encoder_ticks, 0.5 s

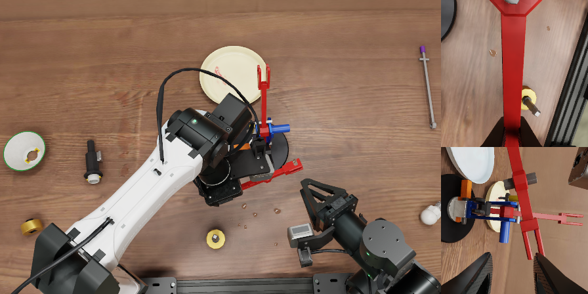R joints 36 12 18 -25 2 -85, 190 -119 209, 79 52 -32, 30 12 95, 32. L joints -39 93 79 -76 18 36, 192 31 176, -19 -25 -95, -94 -23 25, 9. Camera 36 40 917, 32 1 -95, -2 -100 -1
2460,2189,2251,1766,2075,1085,32,1604,3102,2946,1186,2252,2456,9

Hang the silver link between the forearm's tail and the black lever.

2132,2180,2277,1704,1784,1073,32,1604,3102,2946,1186,2252,2456,0
